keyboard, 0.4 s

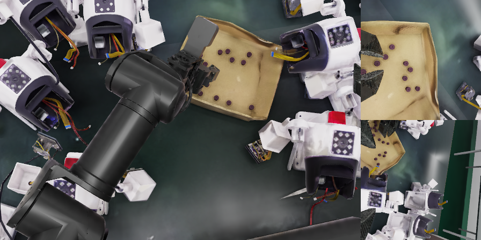R 334 640 267, -35 58 74, 90 -1 44, 95. L 63 923 344, 32 84 45, 85 -5 -52, 23. Camera 996, 0 98 22, 100 0 0

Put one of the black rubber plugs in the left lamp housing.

L> d2 f25 s1 k2 j1 x1
